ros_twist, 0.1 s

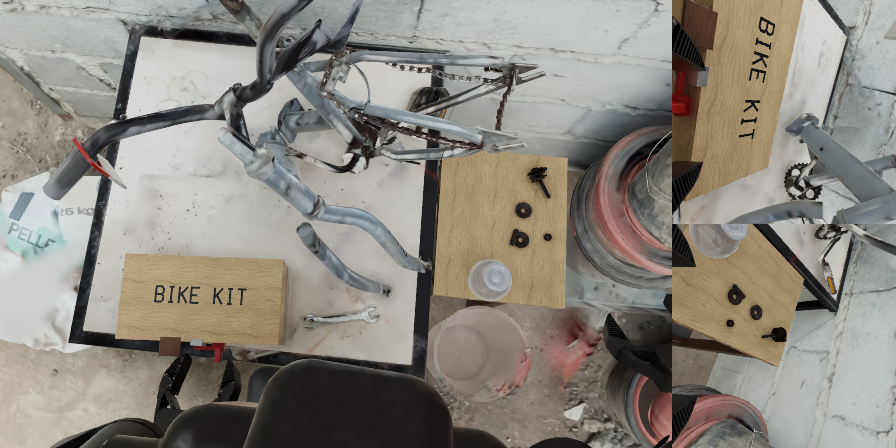R 267 -444 171, 76 31 -58, 39 -92 1, 94. L 117 215 125, 90 -11 -41, 1 -97 26, 74. Camera 155 13 1051, 22 2 -98, 9 -100 0

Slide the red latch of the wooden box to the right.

right_twist: {linear: {x: 0.000, y: 0.000, z: 0.000}, angular: {x: 0.00, y: 0.00, z: 0.00}}
right_gripper: {position: 0.094}
left_twist: {linear: {x: -0.093, y: 0.011, z: -0.067}, angular: {x: -0.03, y: 0.47, z: 0.07}}
left_gripper: {position: 0.074}
